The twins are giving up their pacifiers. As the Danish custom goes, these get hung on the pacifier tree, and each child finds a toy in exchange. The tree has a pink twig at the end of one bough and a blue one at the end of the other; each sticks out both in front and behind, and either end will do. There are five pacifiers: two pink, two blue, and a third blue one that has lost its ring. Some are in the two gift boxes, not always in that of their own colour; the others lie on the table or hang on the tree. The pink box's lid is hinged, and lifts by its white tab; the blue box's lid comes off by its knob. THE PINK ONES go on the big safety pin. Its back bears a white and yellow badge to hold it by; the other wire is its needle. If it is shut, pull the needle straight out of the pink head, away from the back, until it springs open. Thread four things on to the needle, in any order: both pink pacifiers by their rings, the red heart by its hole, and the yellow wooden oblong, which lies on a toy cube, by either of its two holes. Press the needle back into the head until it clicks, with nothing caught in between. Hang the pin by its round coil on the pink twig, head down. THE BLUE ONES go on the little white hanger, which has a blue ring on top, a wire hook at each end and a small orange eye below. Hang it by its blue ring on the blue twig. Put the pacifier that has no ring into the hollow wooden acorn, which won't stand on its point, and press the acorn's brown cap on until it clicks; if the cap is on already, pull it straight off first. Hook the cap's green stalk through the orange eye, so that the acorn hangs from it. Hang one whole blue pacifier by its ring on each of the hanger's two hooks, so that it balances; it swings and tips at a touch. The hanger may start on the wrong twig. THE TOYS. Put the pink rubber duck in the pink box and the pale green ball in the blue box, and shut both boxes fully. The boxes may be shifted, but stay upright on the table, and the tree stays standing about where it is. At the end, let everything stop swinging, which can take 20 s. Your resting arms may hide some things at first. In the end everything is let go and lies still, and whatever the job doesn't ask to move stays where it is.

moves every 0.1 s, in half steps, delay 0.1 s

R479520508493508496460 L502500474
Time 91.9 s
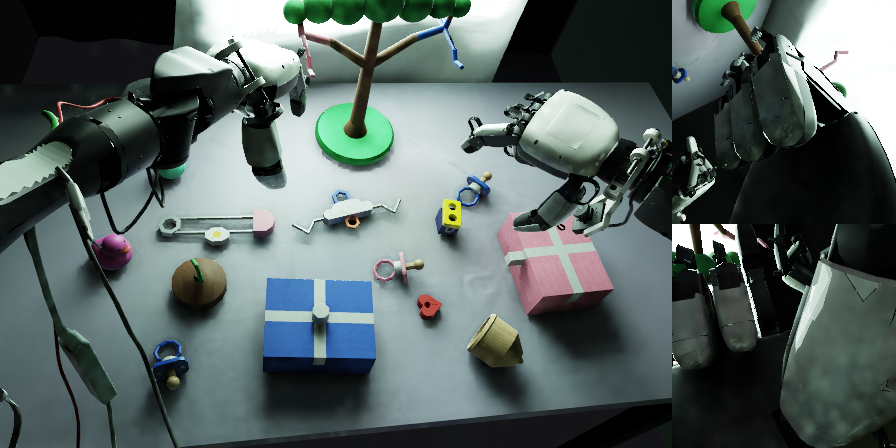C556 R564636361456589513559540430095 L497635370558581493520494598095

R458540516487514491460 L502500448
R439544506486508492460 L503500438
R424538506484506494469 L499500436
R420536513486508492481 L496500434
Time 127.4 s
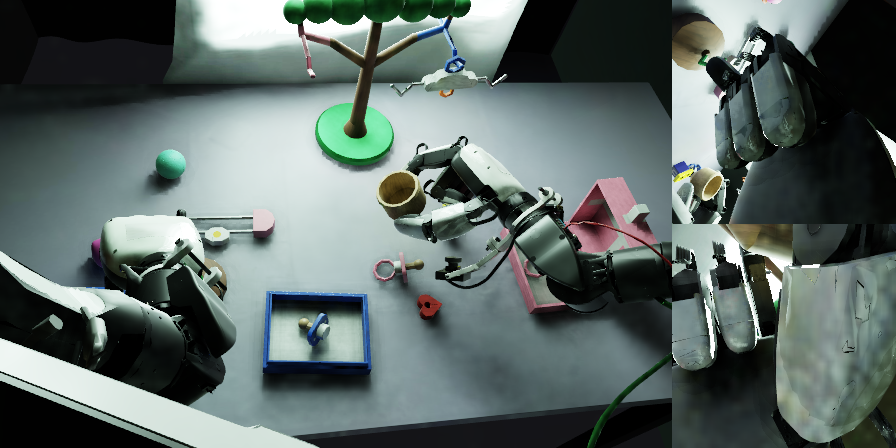C556 R538651363410543509492504400054 L472651321528596509465501594048

L562494506500538494500
L561496505500536497500
L560496503500536497500
L565496506500538494500
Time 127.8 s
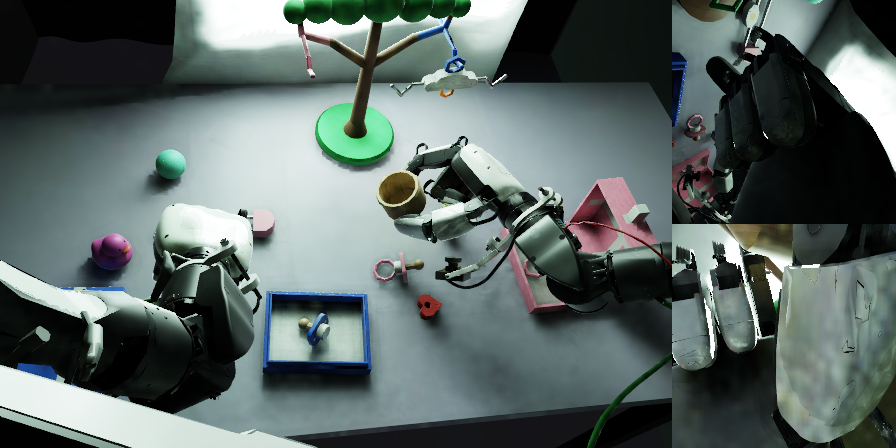C556 R538651363410543509492504400054 L483649323530595502492501600048

L564498505498538496500
L562498506498538496500
L562500506498538496500
L555502508499536499500
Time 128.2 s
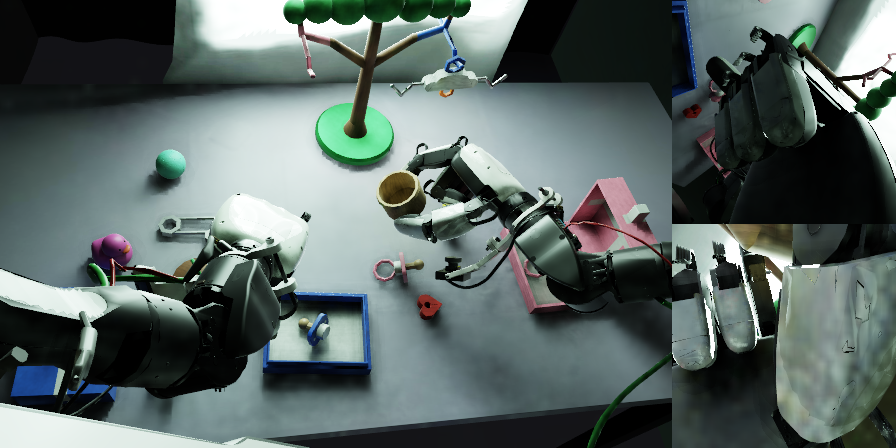C556 R538651363410543509492504400054 L496648324532595493520500598048

L548504507499530499500
L543504504498524496500
L526504502500512497500
L516512501499508499500
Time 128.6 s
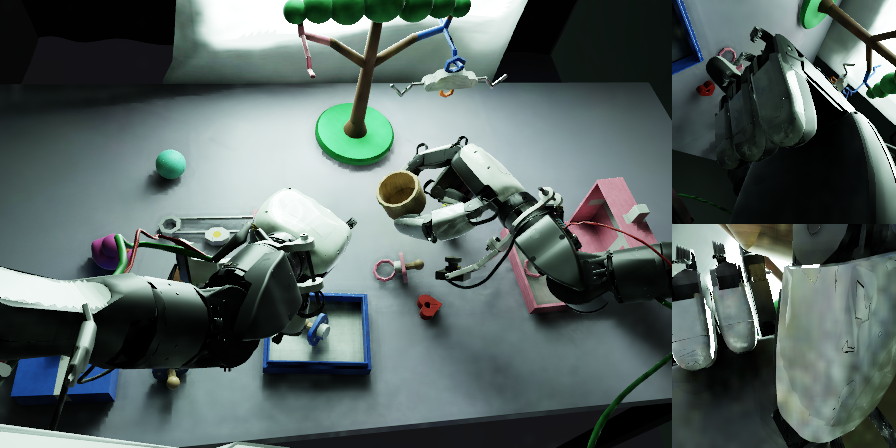C556 R538651363410543509492504400054 L505648325531594487538500592048

L516518501499508499500
L514518502499506499500
L514516499499506499500
L513516498497506500500
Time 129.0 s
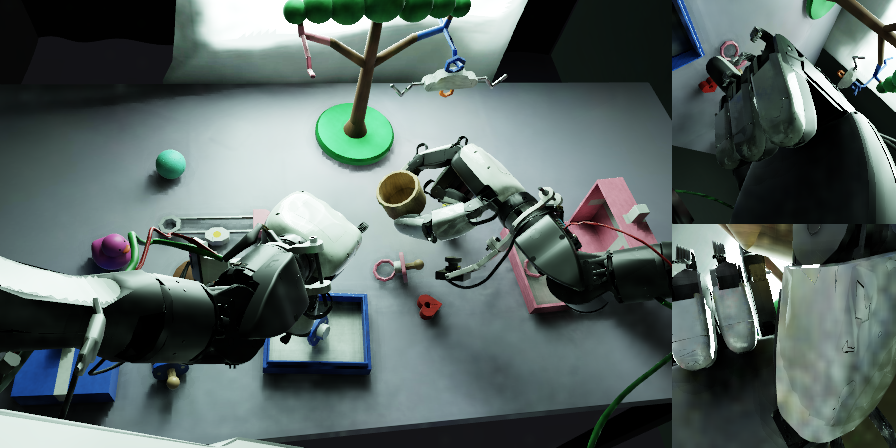C556 R538651363410543509492504400054 L508650326531594486543499591048

L511516497497506500500
L511514500
L508512500500504500500
L506508500
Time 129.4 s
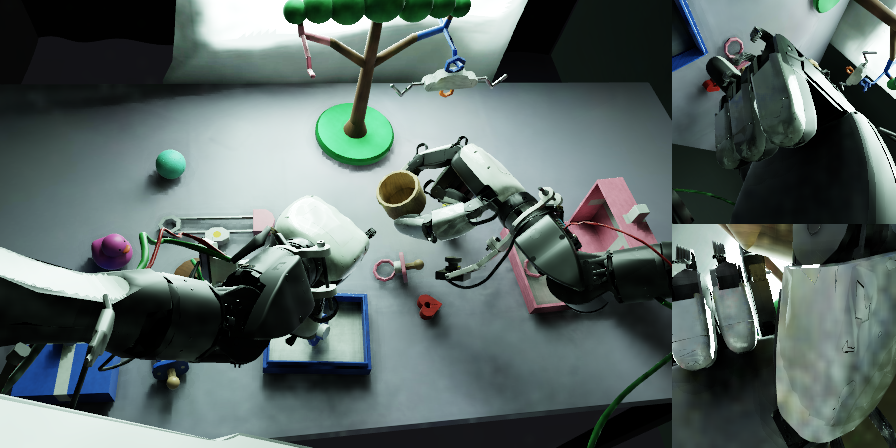C556 R538651363410543509492504400054 L510653326530594485546500589048

L501506499
hold
hold
hold
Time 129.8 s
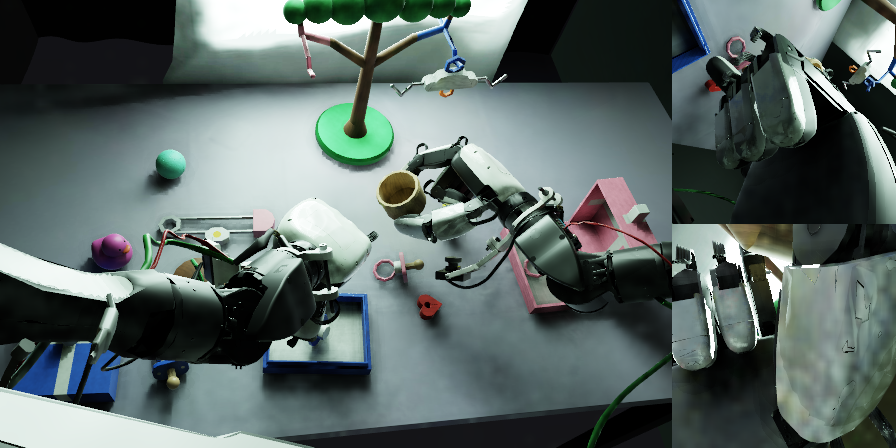C556 R538651363410543509492504400054 L510653326530594484546500589048

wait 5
L504528498
L508556497500498500500
L512572492499496499500
L515574490
L514562491
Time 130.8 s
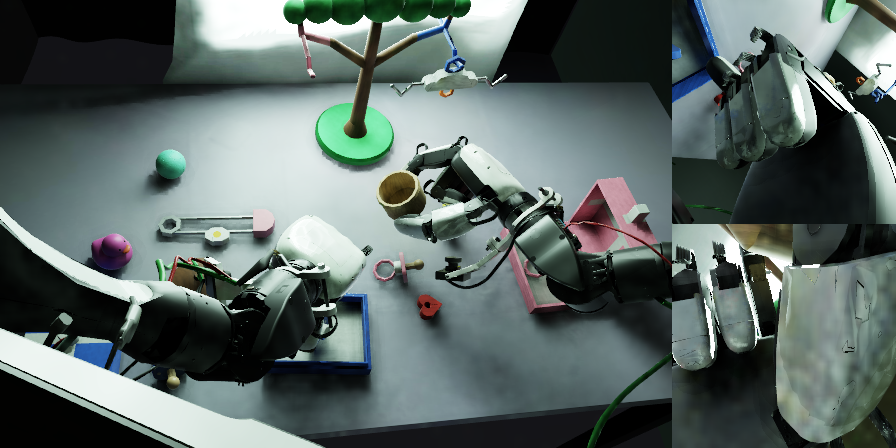C556 R538651363410543509492504400054 L510663326530594486544499590048

L514550494
L510528495499500499460
L507512496499500499460
L503504497499500499464
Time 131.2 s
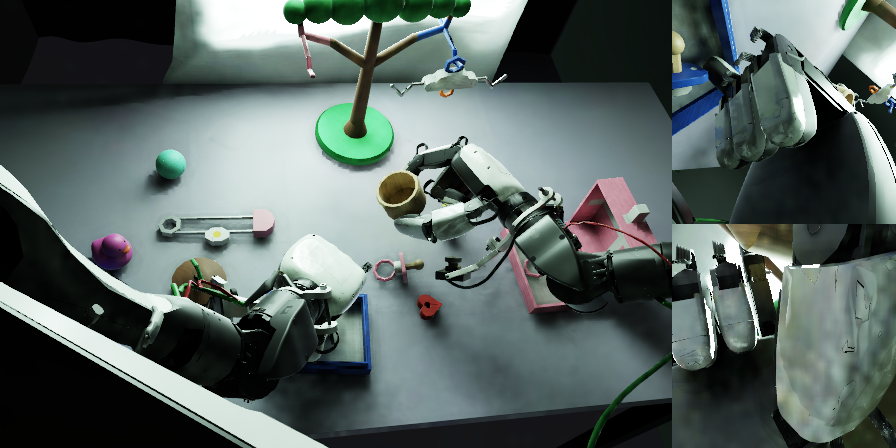C556 R538651363410543509492504400054 L512670325531594486544499590040

L503504497497500500465
L501504496497500500465
L501488496
L500474497
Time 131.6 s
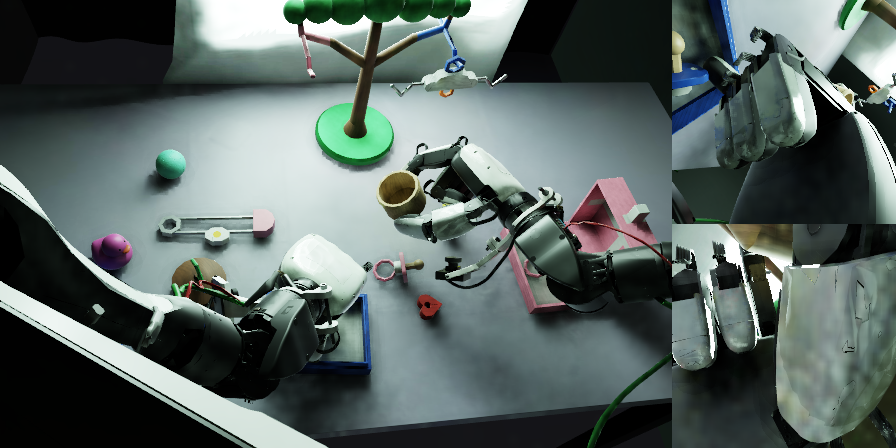C556 R538651363410543509492504400054 L512670325531594486544499590040

L499456499
L495440506
L499428513503500491490
L505424515498500482490
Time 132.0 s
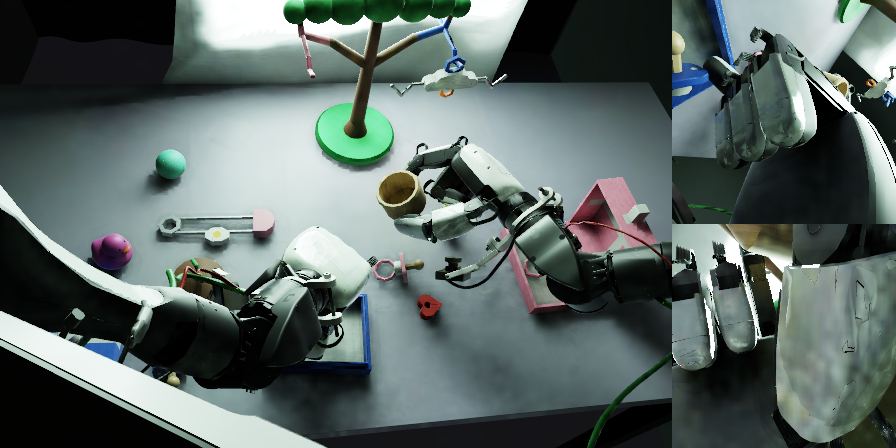C556 R538651363410543509492504400054 L513663324533593483545501589040

L504428523496502475490
L504432528496502472490
L501440537496500472490
L504444542495498470490
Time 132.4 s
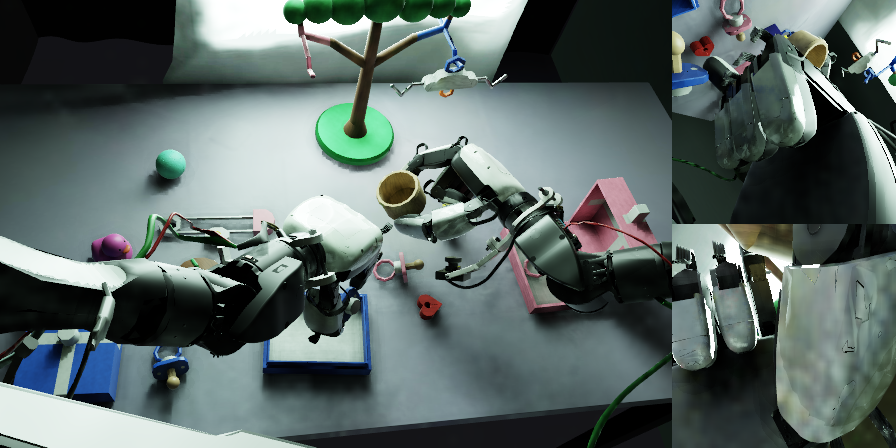C556 R538651363410543509492504400054 L519648326554580475548495588040

L505450551496500469490
L508454556496500469490
L507464566496498469490
L511468570496500466490
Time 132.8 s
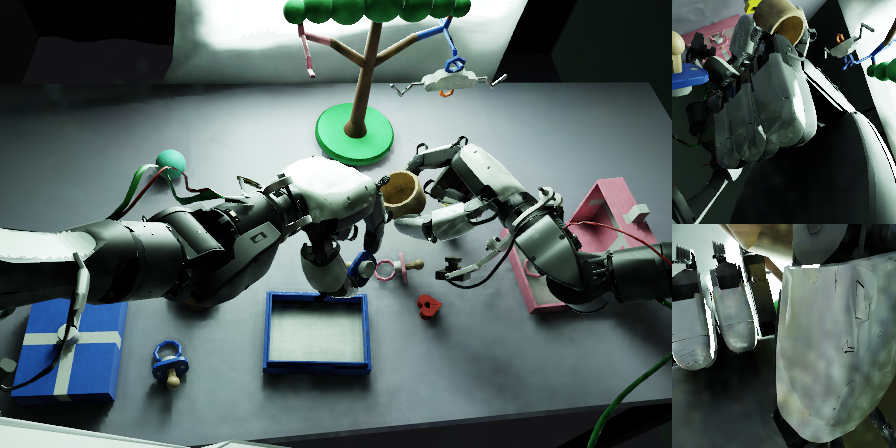C556 R538651363410543509492504400054 L521640333569565469547491588040

L513474572497502465490
L513478575497502465490
L515482574496504463490
L515486572494504465490
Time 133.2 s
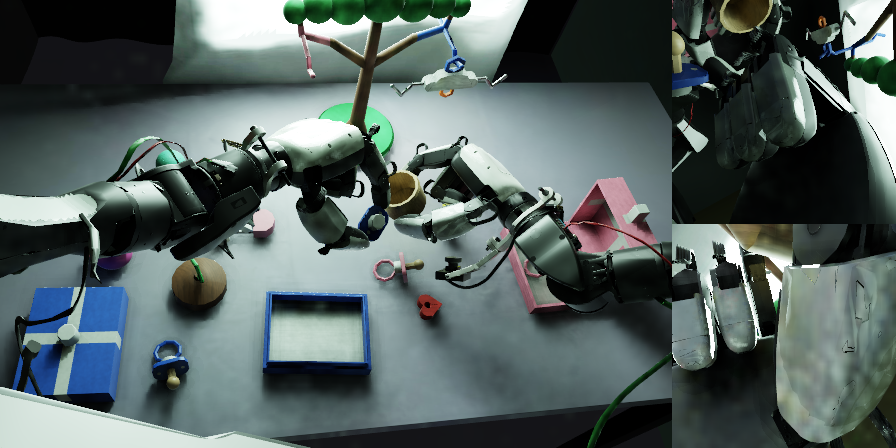C556 R538651363410543509492504400054 L524635345583544465545485588040

L512494549498502479490
L511496541501502482490
L515492536498502479490
L513494539498502479490
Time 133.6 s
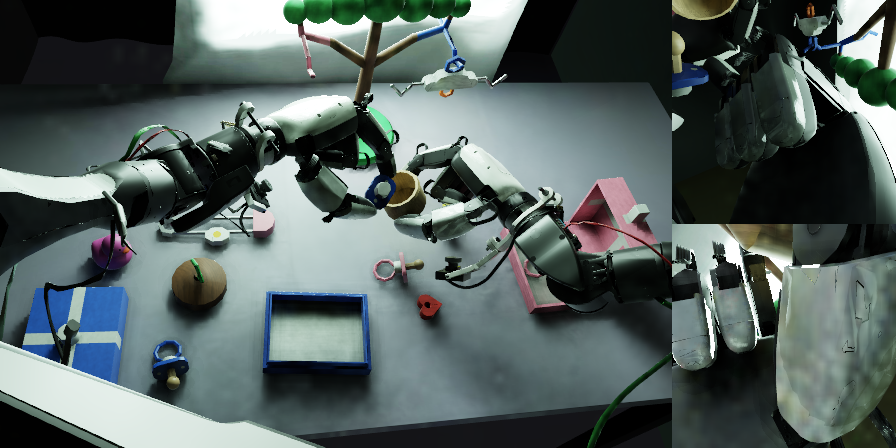C556 R538651363410543509492504400054 L526633354588528462544481588040

L511496529498502485490
L511502521501502490490
L510506515500502492490
L510506512500502492490
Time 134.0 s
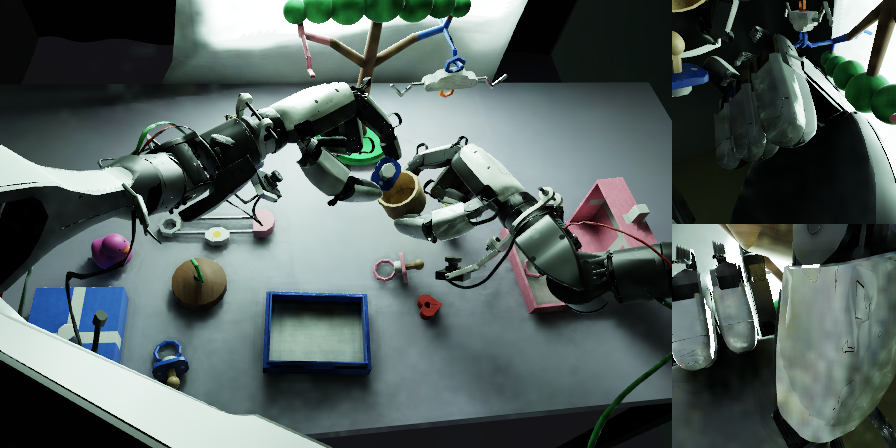C556 R538651363410543509492504400054 L527633359590519461543478588040

L512508511500500494490
L512506511500500494490
L510506510500502494490
L507504510500502494490
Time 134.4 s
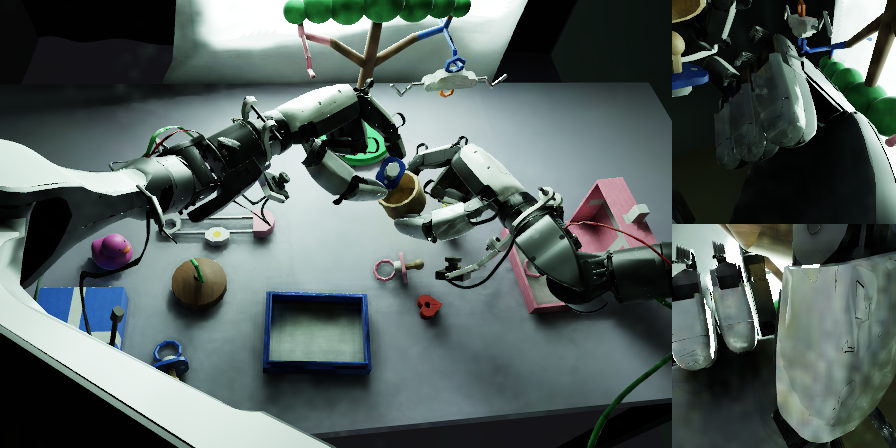C556 R538651363410543509492504400054 L529635361591516460542477588040

L504500507
hold
hold
L500496500
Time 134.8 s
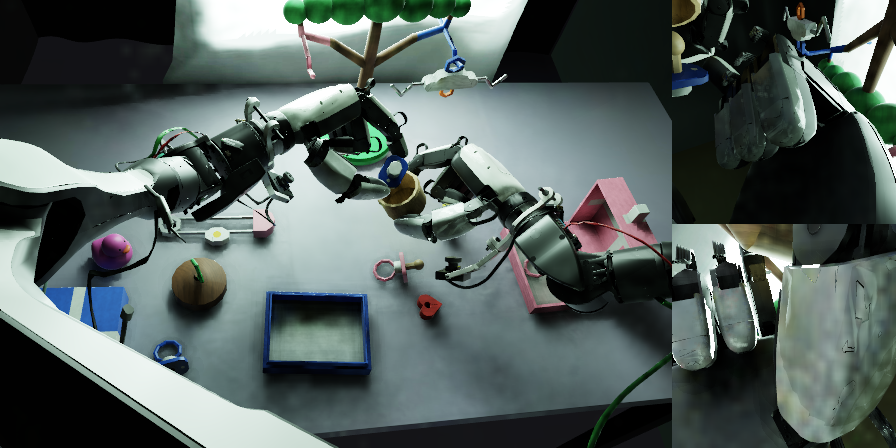C556 R538651363410543509492504400054 L530636362591514460542477588040

L500496500
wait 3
L501510501503492508490
L503520500506488514490
L507516493502490513490
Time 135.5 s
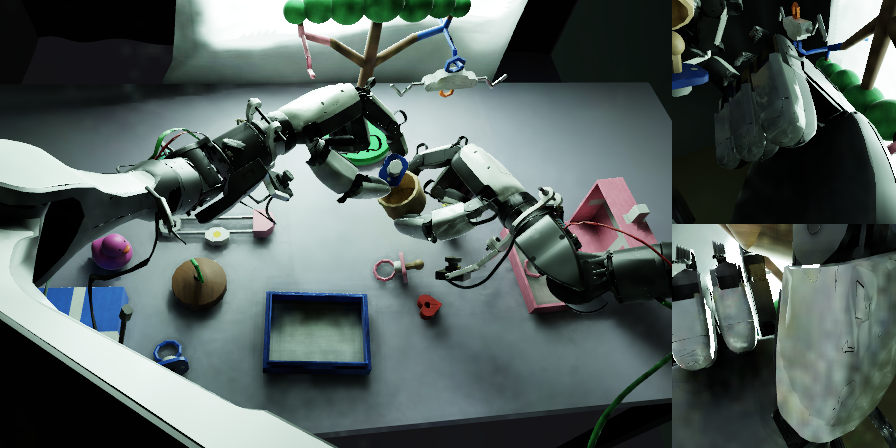C556 R538651363410543509492504400054 L530637363591518464540475588040

L507514493500496506490
L507512496
L508514500
L510514501
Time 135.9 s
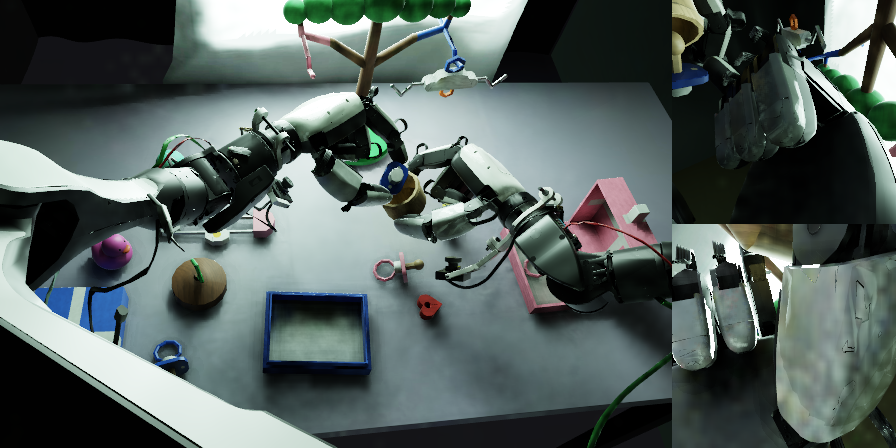C556 R538651363410543509492504400054 L531639363592522467538476589040

L511516500
L507512498
L504506498
hold
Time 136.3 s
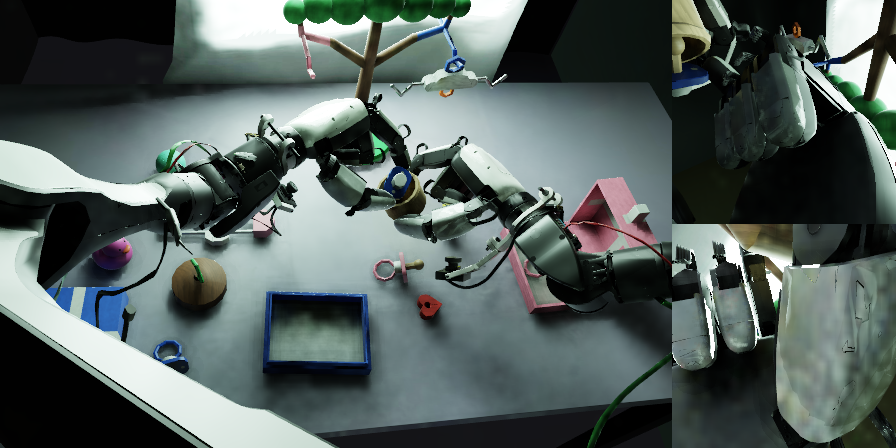C556 R538651363410543509492504400054 L533641363592522467538476589040

L500500500500500500516
L500500500500500500516
L500500500500500500512
L500500500500500500508
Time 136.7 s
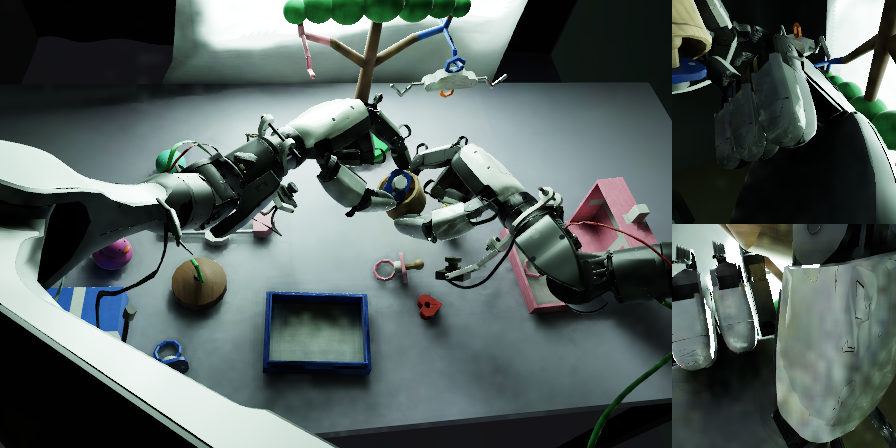C556 R538651363410543509492504400054 L533641363592522467538476589043

L500500500500500500506
L500500500500500500505
hold
hold
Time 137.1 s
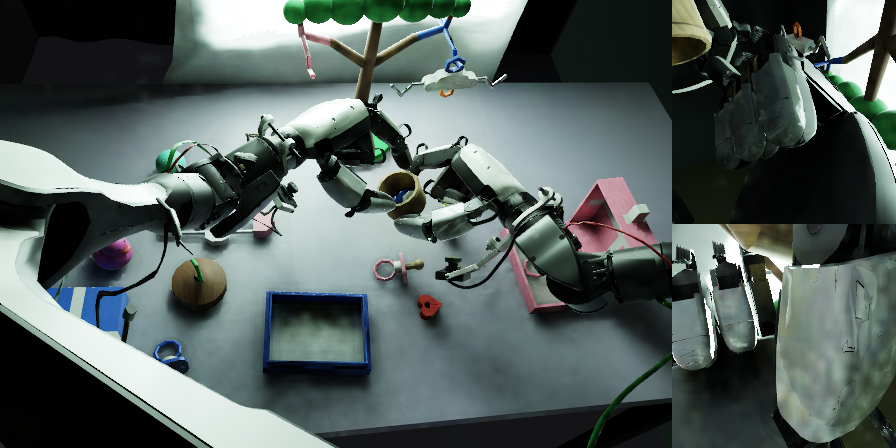C556 R538651363410543509492504400054 L533641363592522467538476589045

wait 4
L479480505
L458458507
L454458512
L446482505512506511540
L443506491521518519540
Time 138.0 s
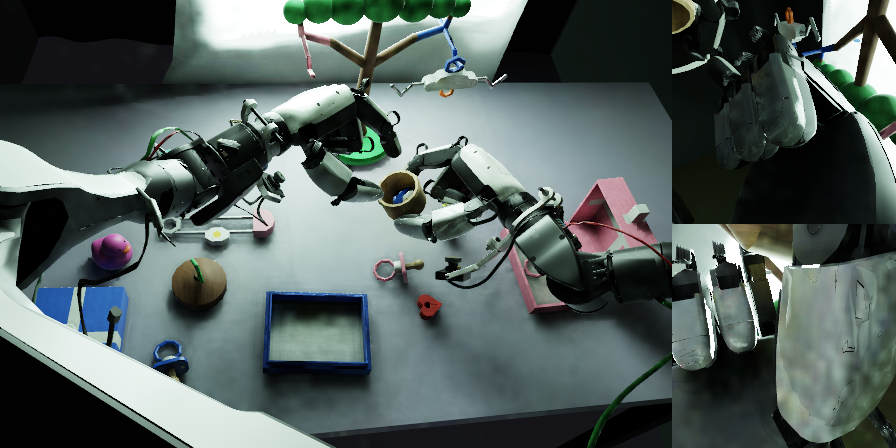C556 R538651363410543509492504400054 L527636363591522465540476588050

R496504504501510490490 L442512489522522520534
R493508510503518479490 L440514488522520520521
R483500509503520479490 L437514491523520522513
R473496502504518481490 L439516487523522522509
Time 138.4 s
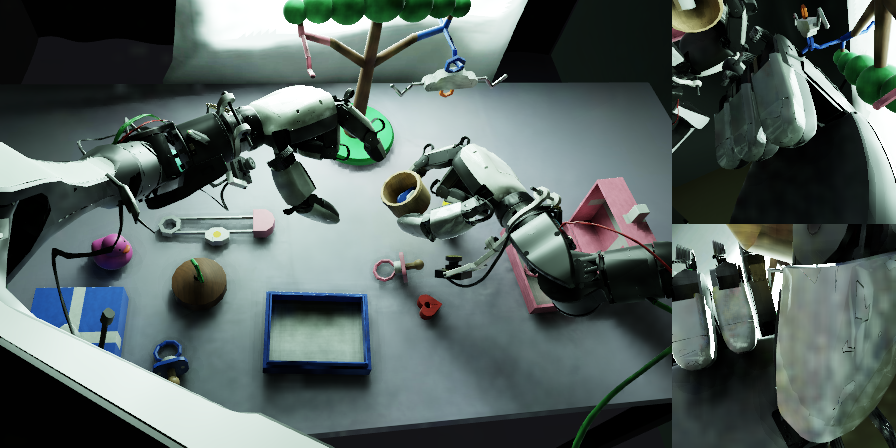C556 R540655366420556520481507402054 L516640358577543454560471574083

R472496504504520481490 L440514488522522520506
R472500504503520479490 L440514488522522520505
R473496500502510489490 L442514489522522520505
R476492497 L441514487522522520500
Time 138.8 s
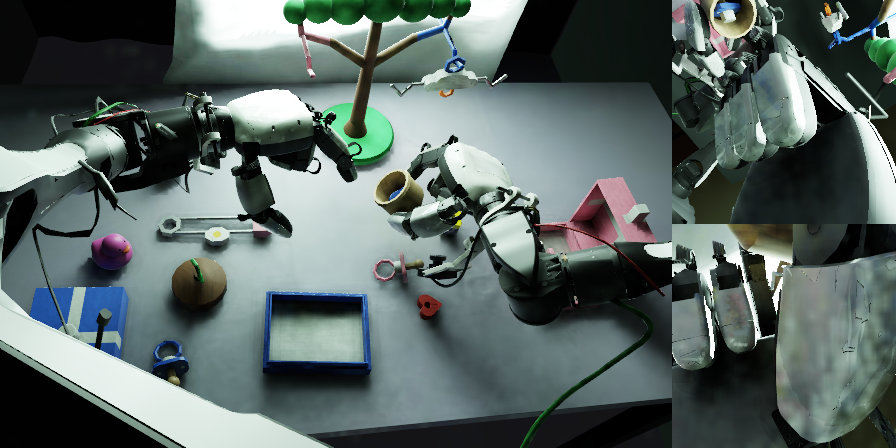C556 R538656367431566530471512405054 L507643355563559450575470560085

R489496498 L443514485522522520500
L444512484522522520500
L443514485522522520500
L443514482522522520500
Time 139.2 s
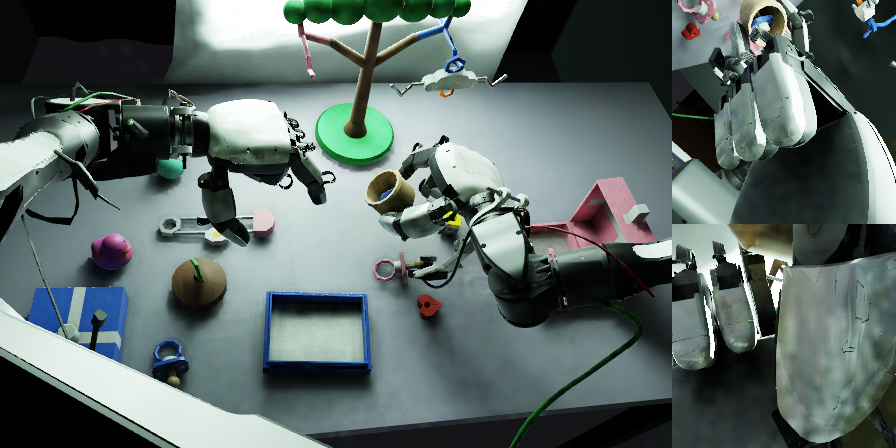C556 R536655366431566530471512405054 L496647352545575452587474541086

L443514482521522522500
L444512481519522521500
L444512484521522519500
L444514481522522520500
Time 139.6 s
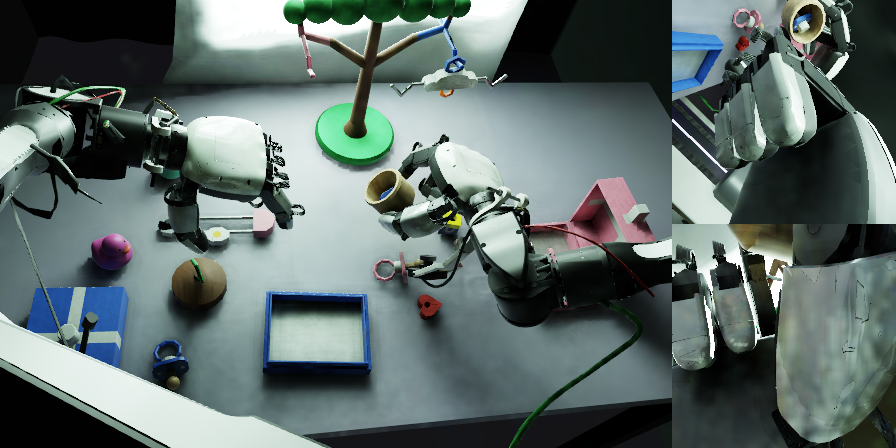C556 R536655366431566530471512405054 L485651348525588459596483522086

L447518481519520521500
L457516482515518516500
L468512484512514514500
L478514488506508508500
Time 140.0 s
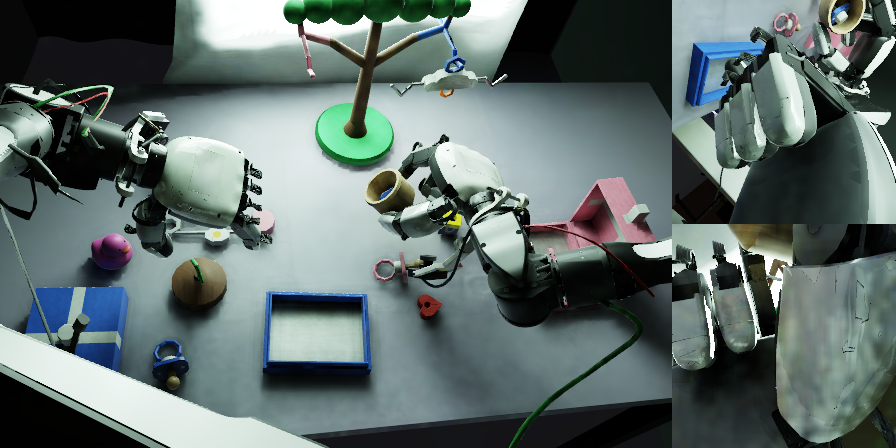C556 R536655366431566530471512405054 L476655345508595469600494506086

L487516491503504506500
L490520493503504506500
L491518495
L491516495503502503500
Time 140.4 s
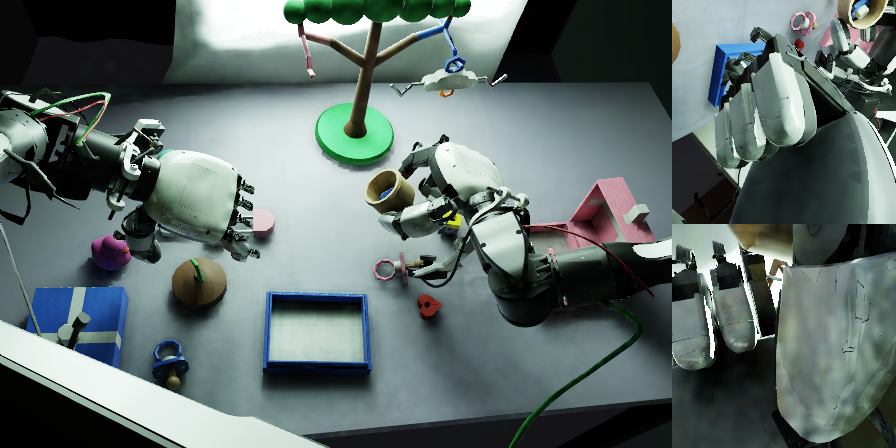C556 R536655366431566530471512405054 L473658344502596473600498502086

L493516496502504504500
L493514496
L496512496501502501500
L497510497
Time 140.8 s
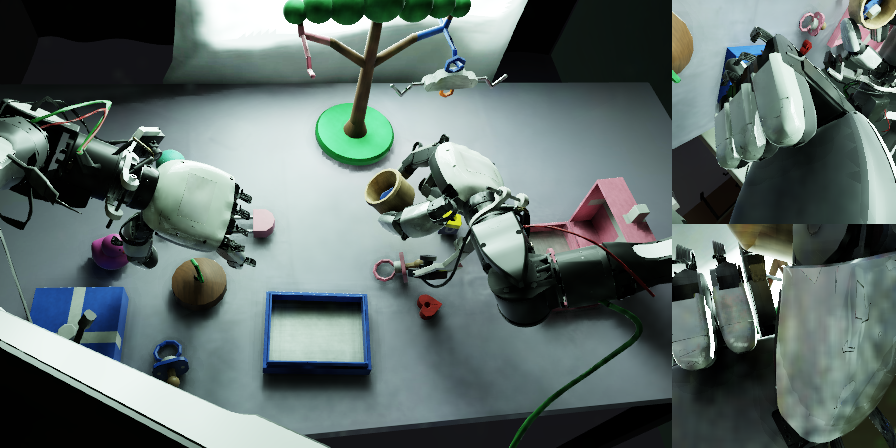C556 R536655366431566530471512405054 L472660343500597474600500500086

L499504499
hold
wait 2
L500530497
L500558494501498501500
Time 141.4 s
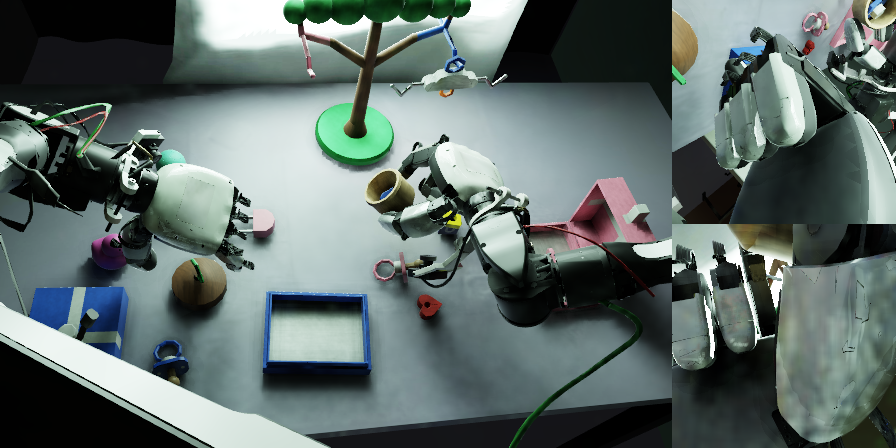C556 R536655366431566530471512405054 L471661343501597475600499500086

L500564489
L502558486
L504532493497500500460
L503514497497500500460
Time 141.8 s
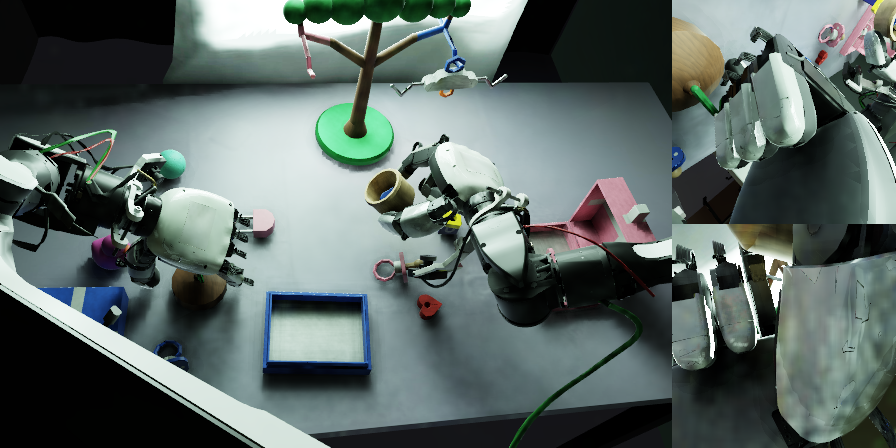C556 R536655366431566530471512405054 L471671342500597475600500500082

L501502501500500500460
L499500501500500500460
L500500500500500500460
L499500501500500500460
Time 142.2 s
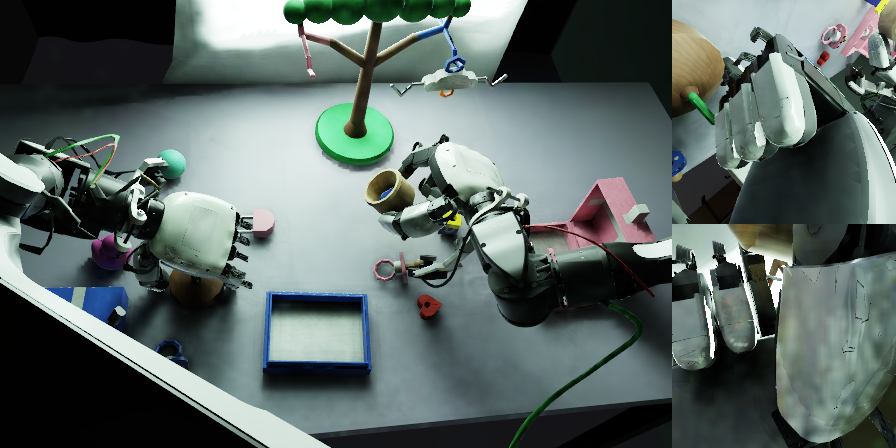C556 R536655366431566530471512405054 L471672342500597474600500501069

L503472500501498499490
L506446500
L511438497505486488490
L514440499511474480490
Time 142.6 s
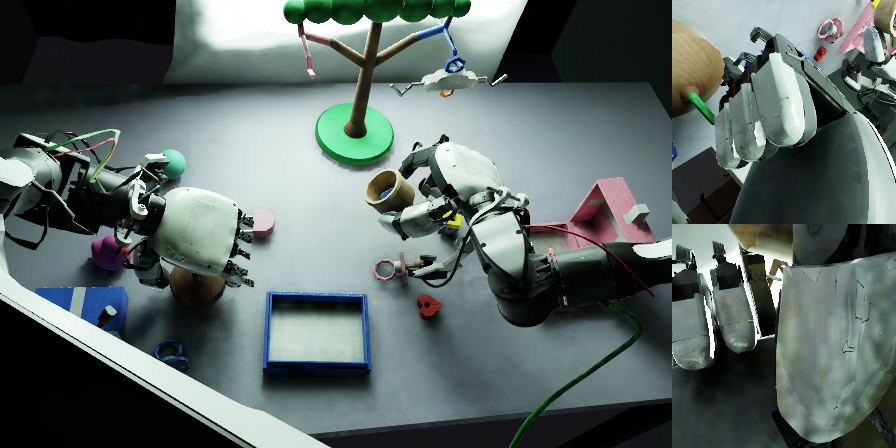C556 R536655366431566530471512405054 L473667341503597475600498503069

L508458483506472481490
L509468473504472484490
L517472472501470484490
L522472471498470485490
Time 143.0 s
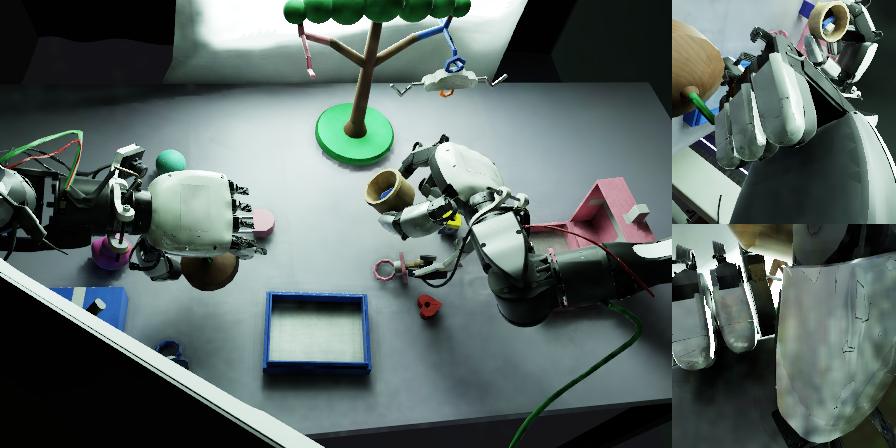C556 R536655366431566530471512405054 L477659342522596485595482524069

L524476471498468487490
L524478471497468489490
L526480469495468487490
L526480472495466487490
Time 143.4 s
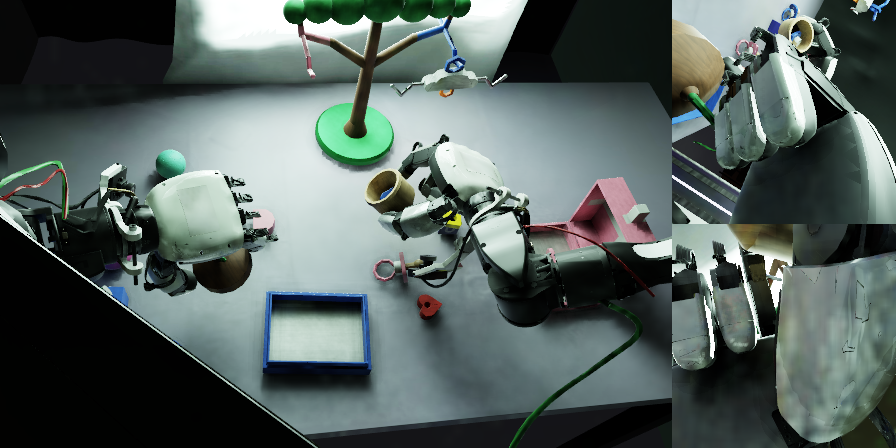C556 R536655366431566530471512405054 L481654339534594493584473546069

L529480472494466489490
L532480472495468490490
L530480476495468490490
L530482476494466489490
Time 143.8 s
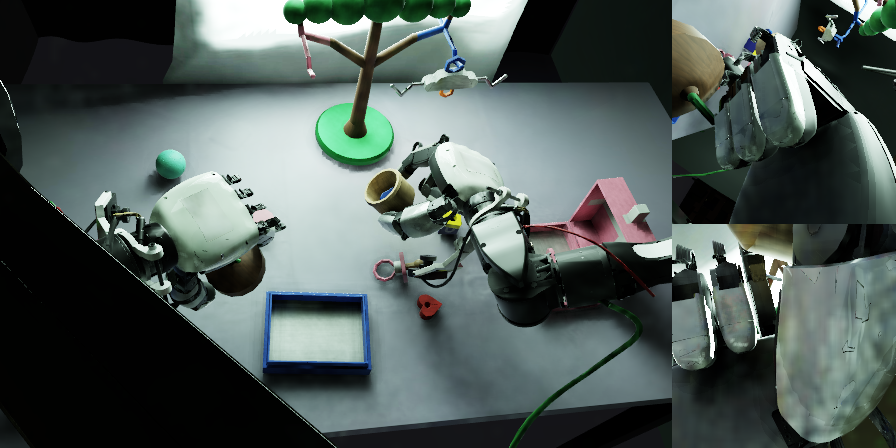C556 R536655366431566530471512405054 L485650335542591503565468569069

L530482479494466489490
L532482478494466489490
L533482482495466487490
L536482485494466486490
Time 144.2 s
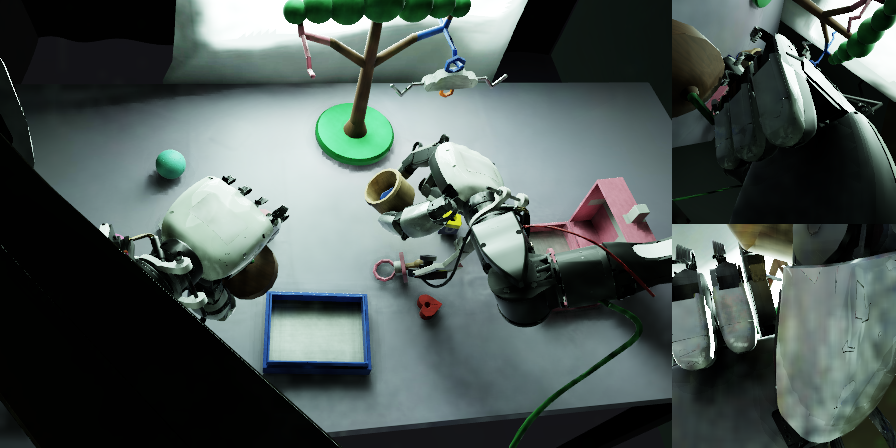C556 R536655366431566530471512405054 L488648333545589511546467583069

L538480489495468485490
L538480492497468483490
L538482497497468483490
L541482500496468480490
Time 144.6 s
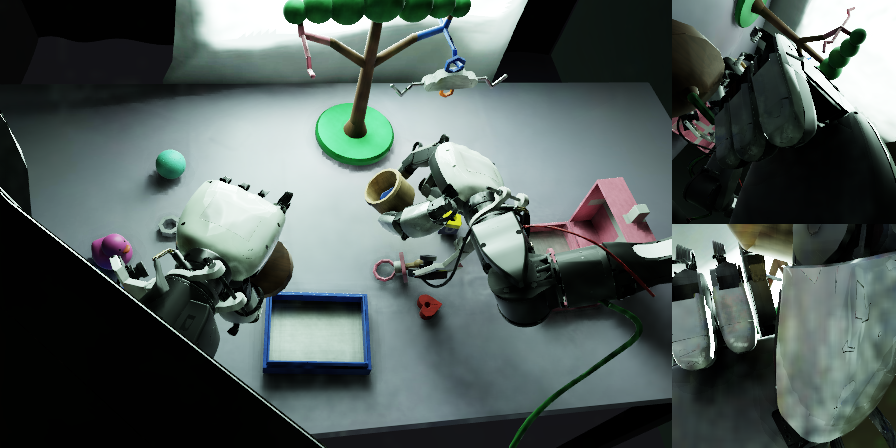C556 R536655366431566530471512405054 L493645333548585520520467592069

L545484504496470477490
L546486507494470478490
L546486515494470478490
L546486521495472476490
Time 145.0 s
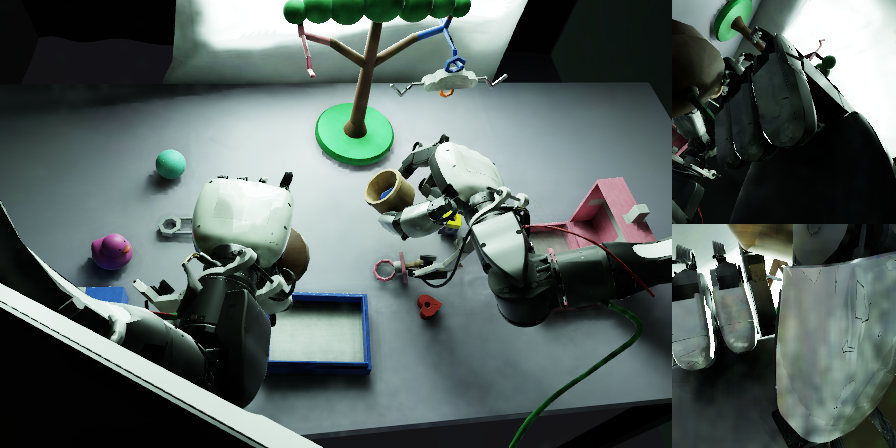C556 R536655366431566530471512405054 L497642335551581530492469595069

L546490527494474478490
L542492531492474479490
L544490535489474476490
L542490539488474478490
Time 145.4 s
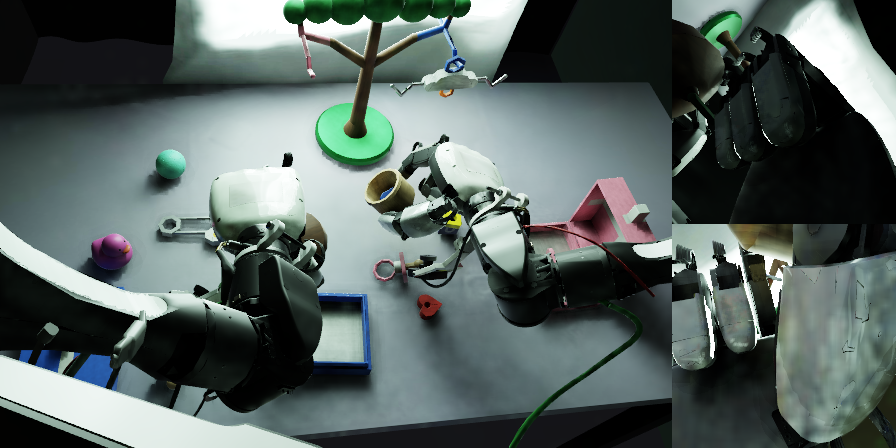C556 R536655366431566530471512405054 L503642340554576536465481592069

L539490547485476481490
L539490550484478482490
L537488551482480481490
L536488550479480481490
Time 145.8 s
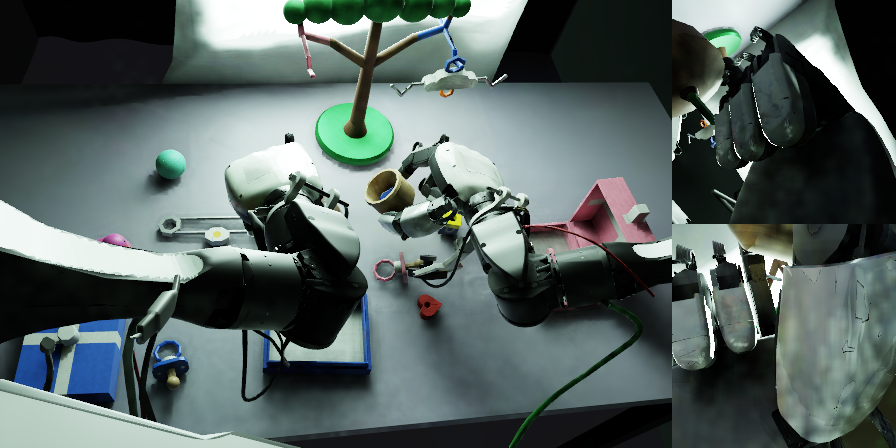C556 R536655366431566530471512405054 L508642346555576535449498586069

L530488550478482482490
L529488551478482482490
L524490550478482482490
L523490549477484484490
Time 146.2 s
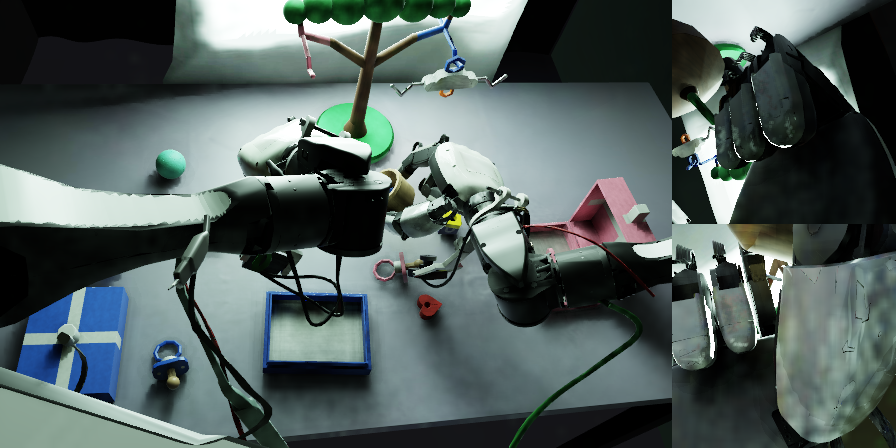C556 R536655366431566530471512405054 L513641353560575528439520577069

L520492546474484484490
L520492546475484483490
L519494545475484483490
L519496542475484483490
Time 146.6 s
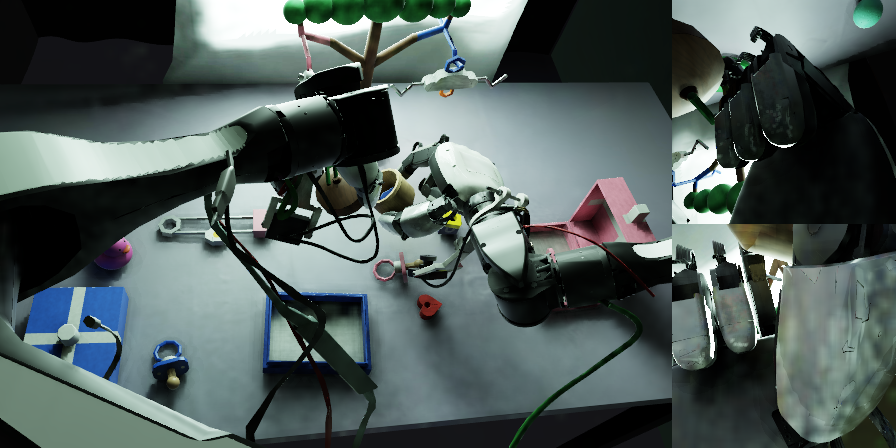C556 R536655366431566530471512405054 L516641359566573519435543563069

L519498542474484481490
L517500538475486483490
L510500531485488489490
L511502521494494495490
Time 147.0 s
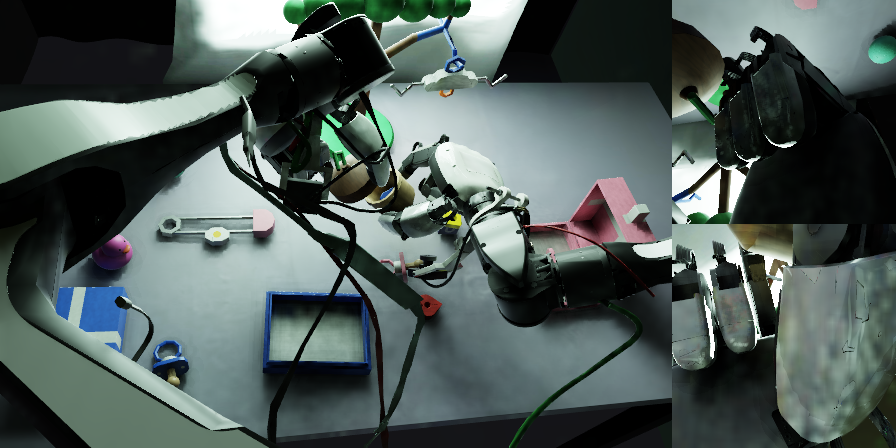C556 R536655366431566530471512405054 L519641365573567512436561547069

L513506509496498496490
L516508506496498496490
L514510505494498497490
L513510504494498497490
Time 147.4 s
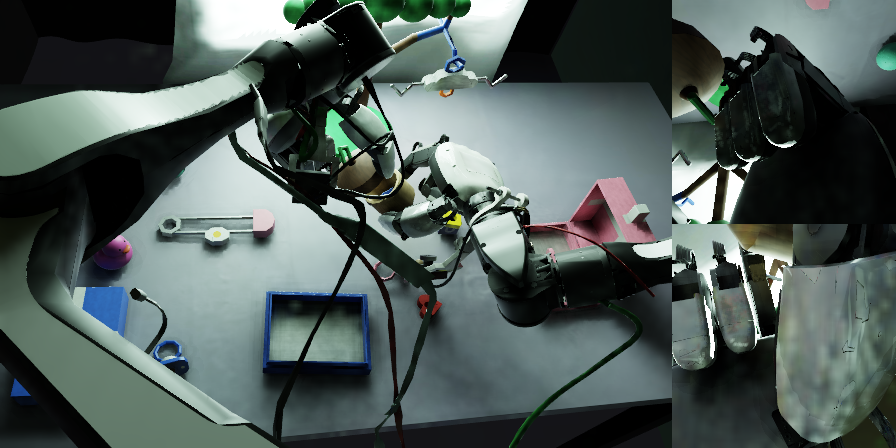C556 R536655366431566530471512405054 L522642367575565512437565543069

L511508502
L506506503
L503502503
hold
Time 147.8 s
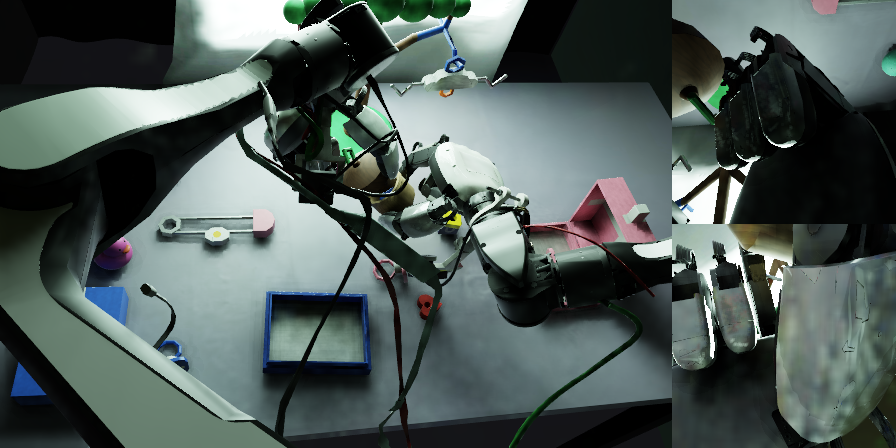C556 R536655366431566530471512405054 L523643367576564511437566541069

hold
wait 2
L511512497
L520522496500498500490
L525526496
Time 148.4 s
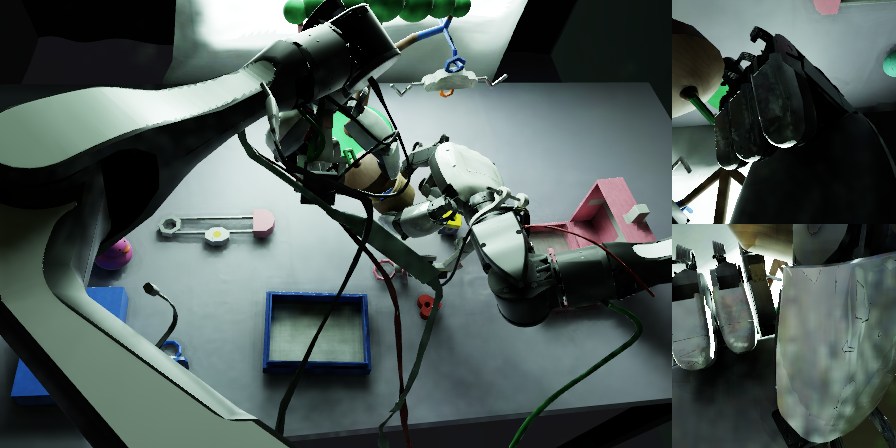C556 R536655366431566530471512405054 L524644367575564512437566541069

L527524495
L525520496
L521518495
R497496500 L514512497
